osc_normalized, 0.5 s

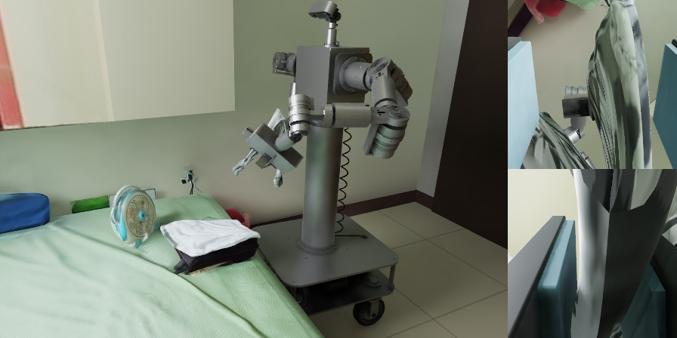R 312 19 506, 28 91 29, -73 40 -55, 13. L 441 356 545, 4 -85 -52, 67 -37 64, 40. Camera 855 1408 923, -33 -88 -34, -94 35 0

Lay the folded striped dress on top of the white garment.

[0.010, -0.036, -0.064, 0.076, 0.139, 0.029, 1.00, 0.024, 0.131, -0.127, -0.019, 0.056, 0.066, 0.02]
